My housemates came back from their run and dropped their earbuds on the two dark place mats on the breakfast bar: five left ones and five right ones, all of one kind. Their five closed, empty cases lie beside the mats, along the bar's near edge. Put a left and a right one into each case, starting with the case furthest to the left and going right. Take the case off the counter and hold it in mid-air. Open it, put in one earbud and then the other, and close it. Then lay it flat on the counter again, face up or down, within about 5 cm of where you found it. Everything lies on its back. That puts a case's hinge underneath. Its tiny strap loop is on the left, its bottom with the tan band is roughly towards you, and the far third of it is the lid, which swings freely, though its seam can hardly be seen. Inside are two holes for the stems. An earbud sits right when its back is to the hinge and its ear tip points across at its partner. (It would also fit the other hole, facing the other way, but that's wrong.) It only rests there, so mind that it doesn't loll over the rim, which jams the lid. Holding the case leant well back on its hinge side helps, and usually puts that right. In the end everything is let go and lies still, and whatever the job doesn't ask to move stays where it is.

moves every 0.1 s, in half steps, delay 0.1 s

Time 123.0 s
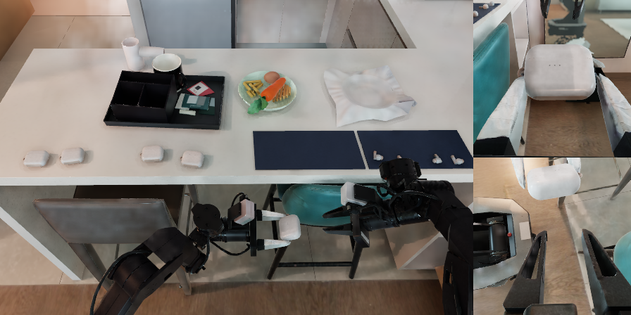C552 R550668338422561514517500599032 L531678340600494500500498400059

R539502526499516503500 L437500527496476505490
R541504526501516502500 L431498533496474505490
R543504525502516504500 L430498531497476506490
R546504525502516504500 L429498529497476506490
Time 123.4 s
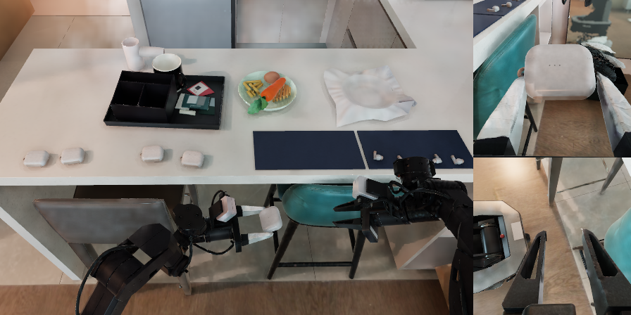C552 R558668343423560522527498596033 L520677346599497517516496401059

R529506516498510501500 L456500519496484505490
R528506514498508501500 L457500517496484505490
R536506519499512503500 L445502521496480505490
R549506523500516504500 L429502529496476505490
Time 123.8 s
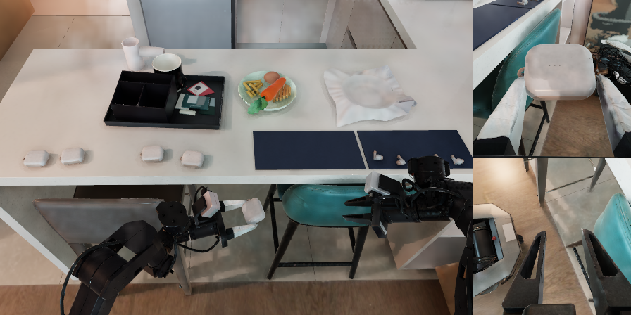C552 R565668347425559529534498594033 L510677350596500529529495404059

R531506515501510502500 L452500521497484504490
R528506514501510502500 L455500518497484504490
R535506518501512502500 L445502521497480504490
R547506520499514503500 L429502529497476504490
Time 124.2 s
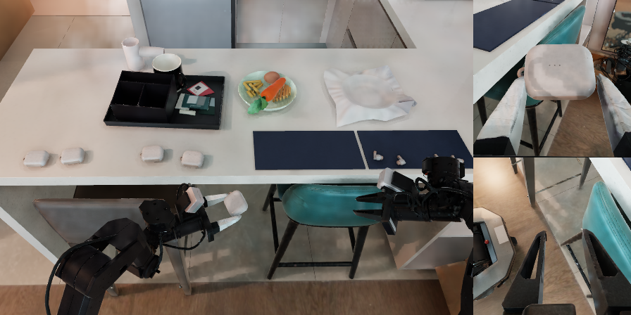C552 R572669350427558536542497591033 L499676355591502542542495409059

R530506513499508503500 L451502519498484501490
R528506514499508503500 L455500518498484501490
R535506518499512503500 L445502521496480502490
R545506521499516503500 L429500529496476502490
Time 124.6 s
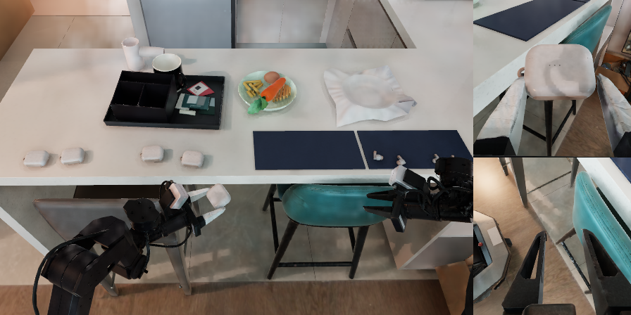C552 R579669353429557541548497588033 L489675360585503553553495416059

R528506514501510502500 L453500519498484501490
R526504515501508502500 L455502518498486501490
R535504518501510502500 L445504521496482502490
R545508521499514503500 L428502530497474504490
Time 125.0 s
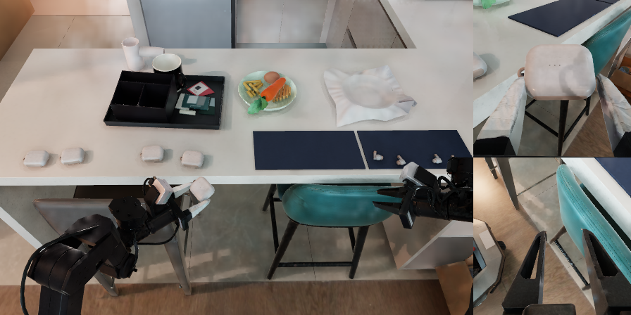C552 R585669357431556547554496584033 L478675365577504563563494423059

R530508513499510503500 L453502519499484503490
R525506513501508502500 L457502517498486501490
R532504517501510502500 L443502522496480502490
R541506521500512504500 L428502527495474503490
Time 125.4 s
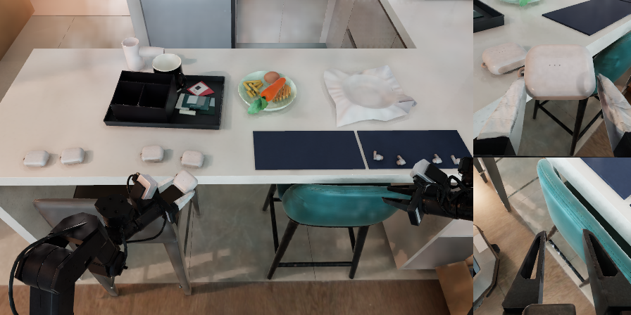C552 R592670360435555552560496580033 L467674370568505573573495432059

R528506514499508503500 L454500516496484502490
R528508514501508502500 L458500516497486504490
R532506517501512502500 L444502523497480504490
R543506520501514502500 L429498532497476504490
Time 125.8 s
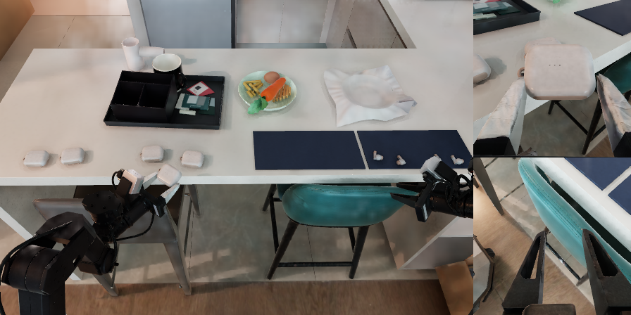C552 R598670363437553557566496575033 L457674374558508581582495442059

R527506513501508502500 L454498520499484503490
R527506513499508503500 L458496518498486501490
R532506517499510503500 L447498524496482502490
R540508519501512502500 L429496532497474504490
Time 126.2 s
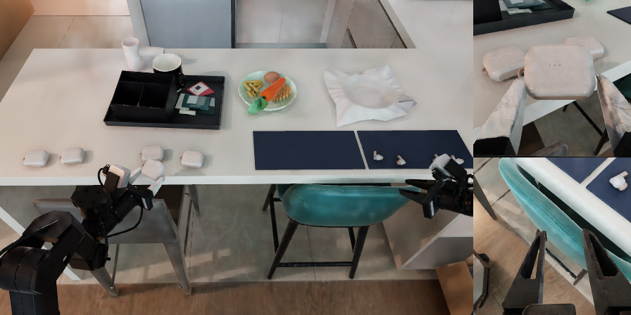C552 R604670366441552562571496571033 L446674379547510588588495453059

R527508513500508500500 L454496520499484503490
R527508513498508501500 L458498518499486503490
R532506517499510503500 L443500524497480504490
R539508518501512502500 L430500531496476502490
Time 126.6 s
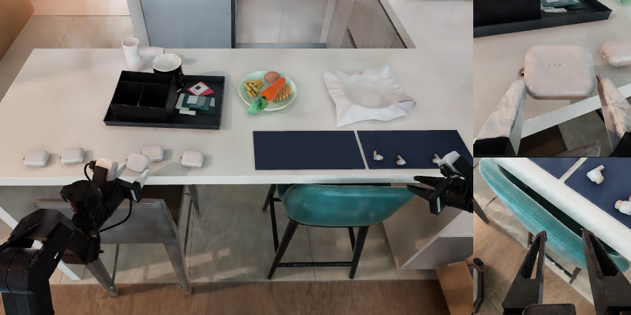C552 R610670368445551566575496566033 L435673384535512593594496466059

R526508511501508502500 L456500519498486501490
R525508513501508502500 L459502520496486502490
R532506517499510503500 L444506526495478503490
R537508518501512502500 L436504528495476503490
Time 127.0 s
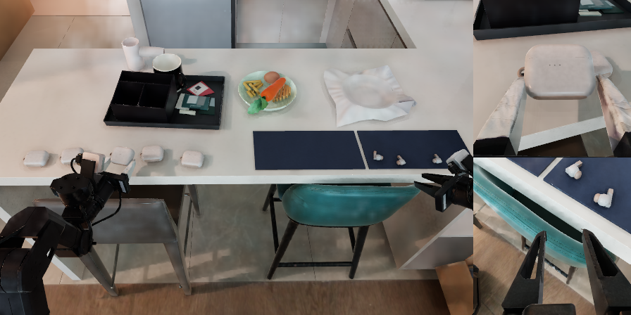C552 R616670371448549570579496561033 L425672389522513597598497478059

R545508521501514502500 L454520525484480504490
R551508523501516502500 L474540523473482505490
R555510525502516504500 L492548518467486506490
R555510525502516504500 L503552514464488506490
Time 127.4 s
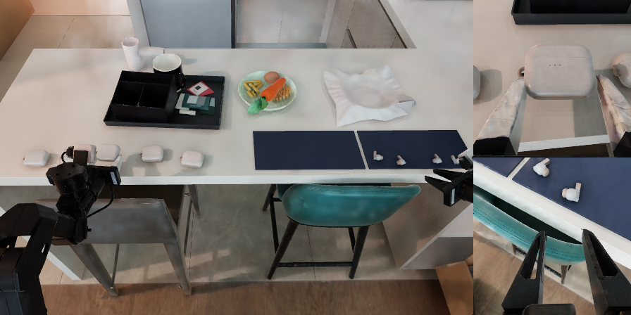C552 R625671375455548576585496553033 L415676393506526596600498494059

R552512524501516502500 L509544509471494502490
R547510524501514502500 L510538506479498500490
R543512525502514504500 L504524503488498499514
R543514525502516504500 L504514500494500501513
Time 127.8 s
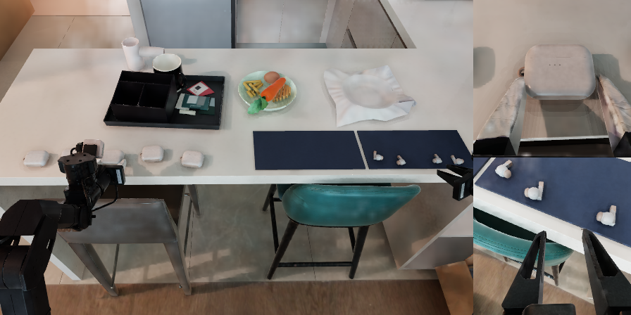C552 R635671380463546581590497543033 L415683395501542591600500499060

R540514524501514502500 L505492484498500501510
R538512525501514502500 L505476468
R523516526499512503500 L517462452498500501507
R508522527499510503500 L529456448498500501507
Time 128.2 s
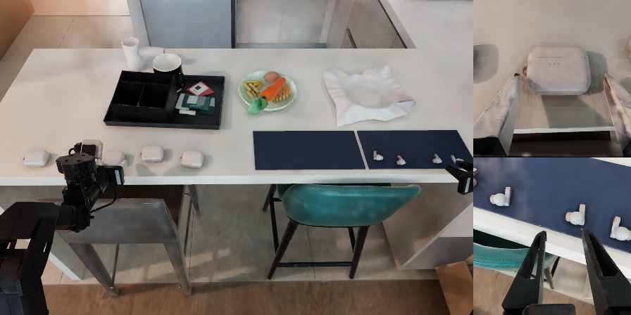C552 R643672385471544585594498534033 L415680392500542591600500500072

R499518519501506502500 L527474462
R493516517501506502500 L544494485497500499500
R498520517499508503500 L563510498496496497500
R497516515499506503500 L568518500
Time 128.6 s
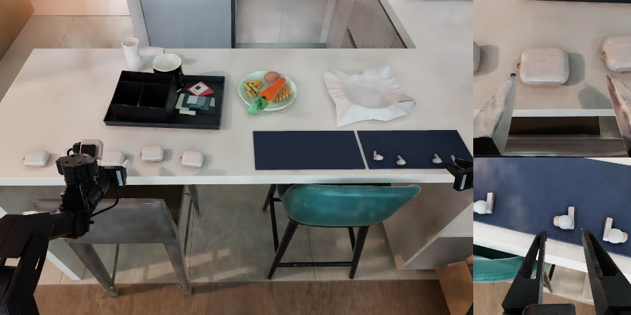C552 R644675388476543587596498528033 L421673387498541591600500502077

R497514515499506503500 L567512502496500502500
R496518514 L561512503496496502500
R496520514499504503500 L564512502497498499500
R496516509 L543514500
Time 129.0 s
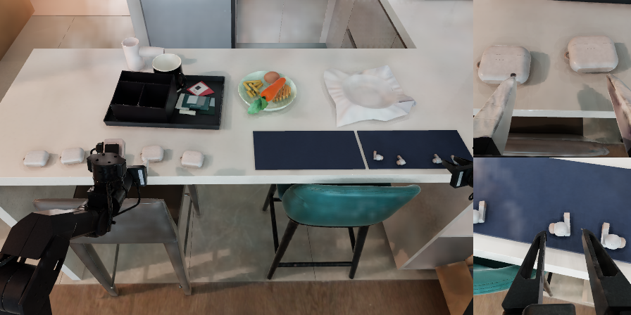C552 R645675391479542588597499524033 L433674387496541591600500505077

R496512505 L532514501
R496510505498502501500 L528512501
R497510506 L532510501496498502500
R496510505 L530512500
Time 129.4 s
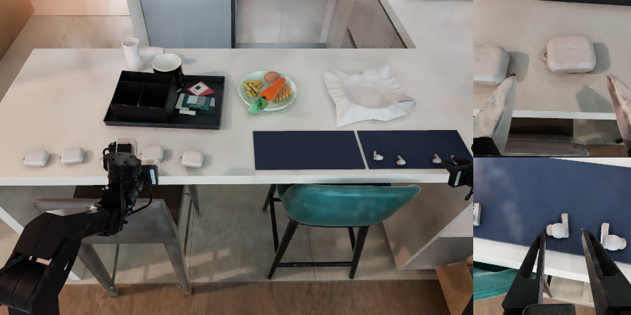C552 R645676392481542589598499522033 L439674388495541591600500506077

R496510505 L525512500
R497508504 L520512498
R497508504499502503500 L518512499
R496506505 L521512500
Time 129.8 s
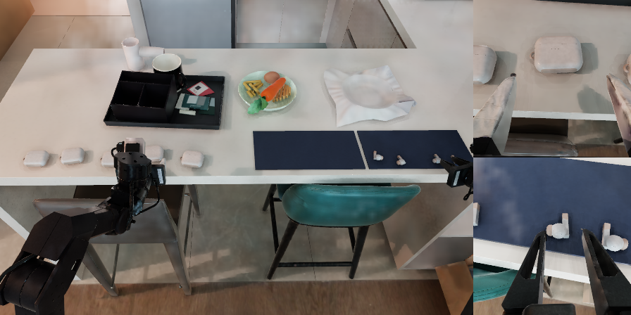C552 R645677392481542589598499521033 L443674388495541591600500506077

R495508503 L518512499497498499500
R496506502 L512512498
R498504501 L508512498
R500504500 L504512498
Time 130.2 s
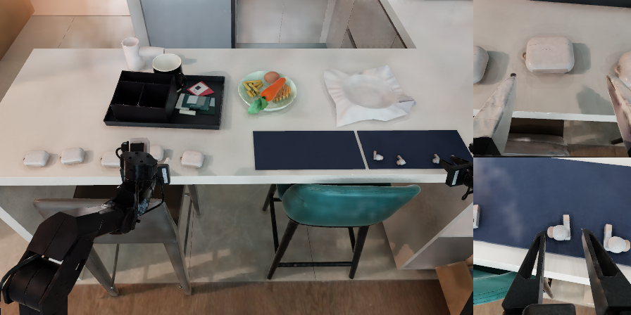C552 R645677393481542589598499521033 L445674388494541591600499507077

L504512498
L504512498
L504510498
L504508498
L502504499
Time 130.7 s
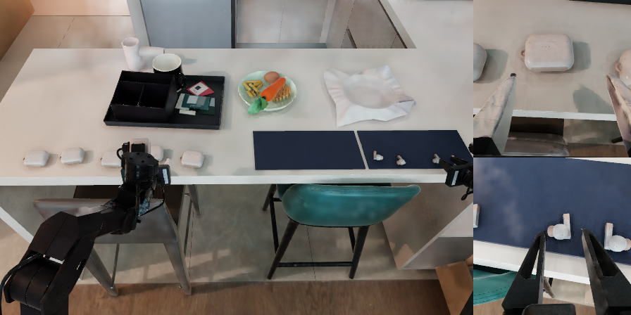C552 R645678393481542589598500521033 L445675388494542590600500507077

hold
hold
R496516514 L489514517
R493528524 L480524534
R491530521500500500500 L478526530498496501500
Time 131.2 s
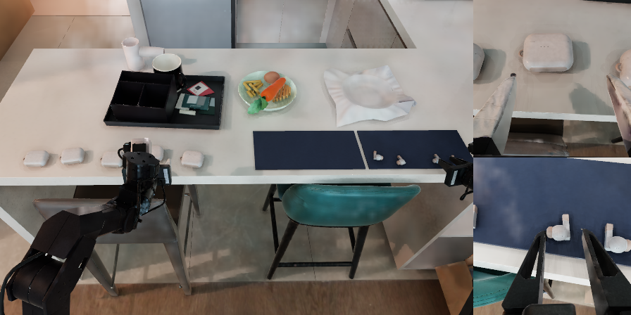C552 R644679394481542589598500521033 L445676390494542590600500507077

R494522515 L481524528
R499514510 L492518527
R500510509 L494516526
R498506508 L491518521
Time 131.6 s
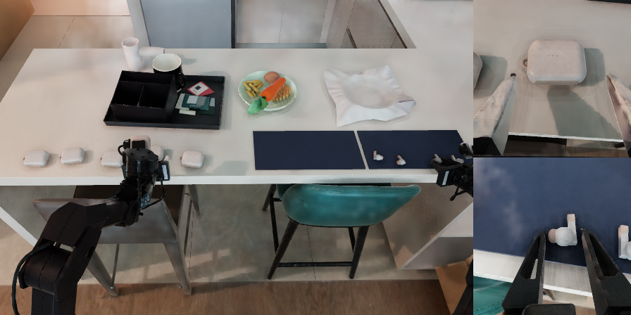C552 R643684397481542589598500520033 L443680395492543590600500509077

R498506505 L491512514
R499504503 L495508512
L496506514
L496508514
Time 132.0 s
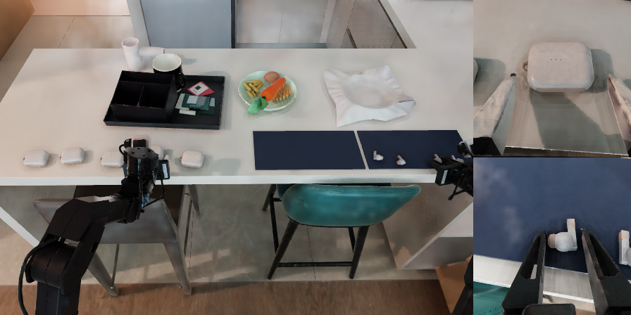C552 R643684398482541589598499521033 L442683398492543590600500509077

L494510515
L496508514
R500502500500500500466 L496506509501500502460
R500504500500500500466 L496502505501500502460
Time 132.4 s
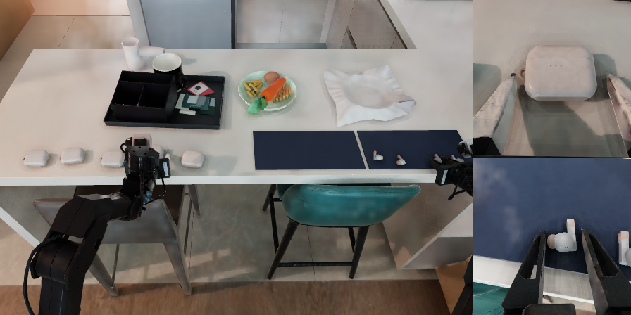C552 R643684398481541589598499521028 L442685400492543590600500509070

R500502500499500498477 L496500502500500500460
R500502500499500498477 L496500502500502500460
R500502500500500500477 L496498502500500500460
L496500500500500500460
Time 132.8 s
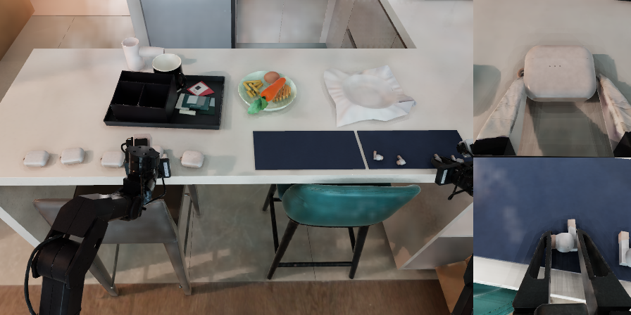C552 R643684398482541589598499520023 L442685400492543590600500509059

hold
hold
hold
hold
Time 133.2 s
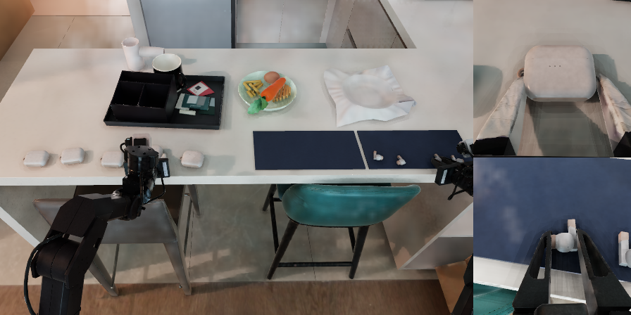C552 R643684398482541589598499520023 L441685401492543590600500509059

hold
R501474488496490497490 L503468501504512498490
R500450479494482494490 L503438501507522496490
R487438471496480493490 L505434493508522493490
R470438466500480491490 L513442486508520493490
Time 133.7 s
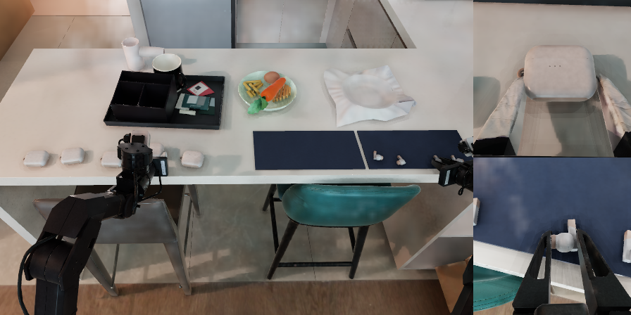C552 R642681395475546585596499529023 L443680401503542591600498498059

R454444461498478492490 L522460481506522494490
R463452474499486494490 L517478486504516495490
R460464485499488494490 L531490477504516495490
R450472488500482491490 L552498465506522494490
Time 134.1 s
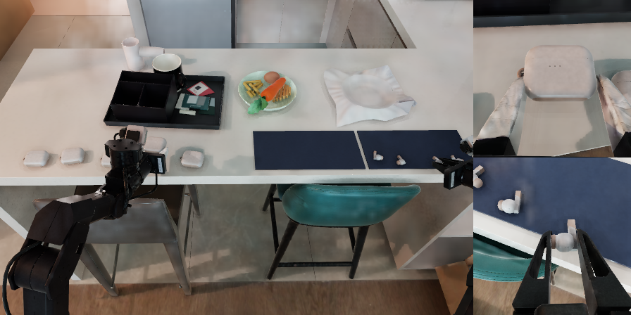C552 R635675389467550580591496541023 L447673398517538591599494484059

R443476488499480494490 L560500460506526494490
R439478483497480495490 L568500457506528494490
R435478476498480492490 L565500456506528494490
R439474476499482494490 L558502460506524494490
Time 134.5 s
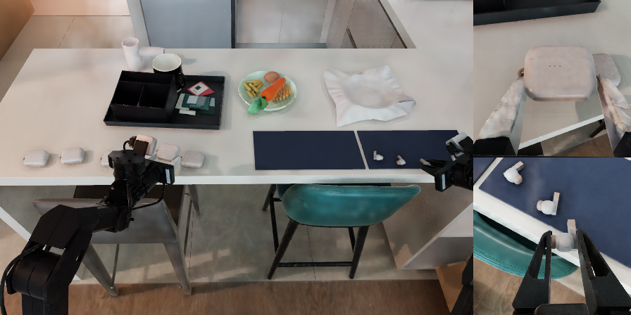C552 R624674386459555573585494553023 L458673391534533588594491467059

R438476470497484495490 L556504461506524494490
R436478466498484492490 L558504460506526494490
R434478463498482492490 L558506460504524495490
R434474463498482492490 L560506459504524495490
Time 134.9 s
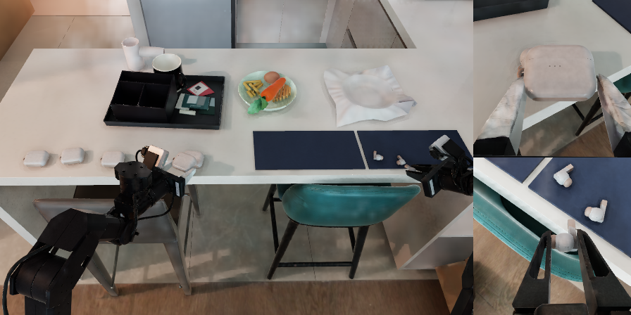C552 R612673379452559565577493563023 L469674384550527582586489451059

R436476462498482492490 L560506456505526493490
R436478462499482494490 L560506459505526493490
R434480463497482495490 L558508460504526495490
R433480461496482493490 L561512458503526494490
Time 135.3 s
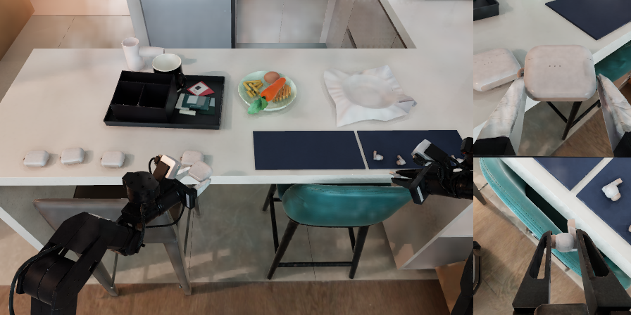C552 R599671372447563557569492572023 L480673376566521573575488435059

R437480464498482492490 L560510459503524494490
R437478464499482494490 L560510459503526494490
R436480462499482494490 L560510456503526494490
R437482464498482492490 L556510461504524495490
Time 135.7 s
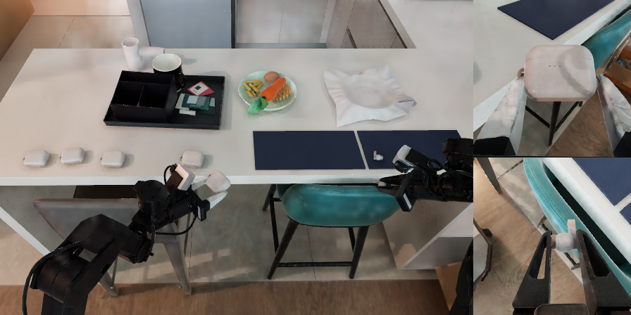C552 R587670365443567548559493581023 L491674368578515560562488422059

R437480464498482492490 L560510459504526495490
R434480463499482494490 L561508458505526493490
R440482464499482494490 L558506460505524493490
R440482464499482494490 L560504460505526493490
